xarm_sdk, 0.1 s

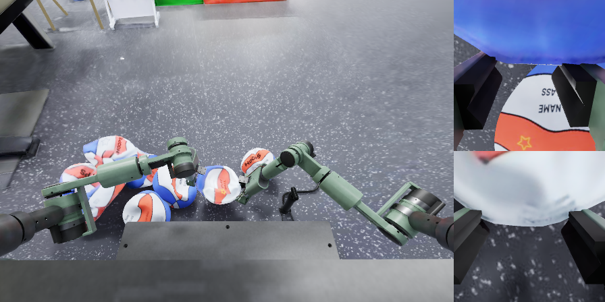R 498 -53 88, 9 40 -91, 96 -27 -2, 54. L 561 132 120, 24 -3 -97, -94 23 -24, 36. Base. Camera 107 2 927, 59 0 -81, 0 -100 0
right.set_servo_cartesian([498.2, -52.8, 87.5, -178.5, -24.2, 73.7])
right.set_gripper_position(608)
left.set_servo_cartesian([561.3, 131.5, 120.0, -166.0, 1.4, -103.6])
left.set_gripper_position(411)
base.move(0.0, 0.0, 0.0)

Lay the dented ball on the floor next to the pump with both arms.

right.set_servo_cartesian([480.9, -70.6, 81.1, -178.7, -24.1, 78.2])
left.set_servo_cartesian([529.5, 118.2, 113.1, -165.8, 1.4, -99.0])
left.set_gripper_position(420)
base.move(-0.1, -0.2, 0.0)
